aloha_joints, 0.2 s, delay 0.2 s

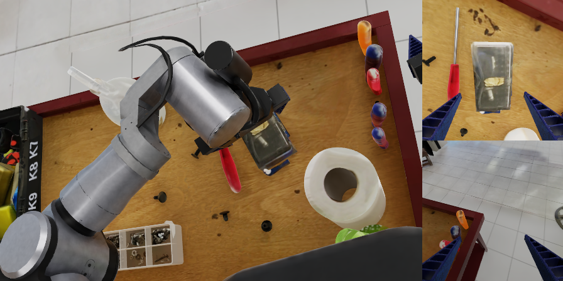R joints -10 -8 -6 -139 -14 86 -92, 439 -220 166, 81 12 -58, 15 -99 0, 103. L joints -73 43 -62 -92 65 87 13, 428 112 78, 19 4 -98, 23 -97 0, 100. Camera 131 -71 860, 34 30 -89, -24 -89 -39
[-1.267, 0.754, -1.079, -1.598, 1.140, 1.514, 0.223, 0.96, -0.174, -0.138, -0.104, -2.418, -0.245, 1.508, -1.608, 1.00]

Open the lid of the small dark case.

[-1.209, 0.726, -1.136, -1.600, 1.040, 1.440, 0.196, 0.87, -0.174, -0.138, -0.104, -2.418, -0.245, 1.508, -1.608, 1.00]
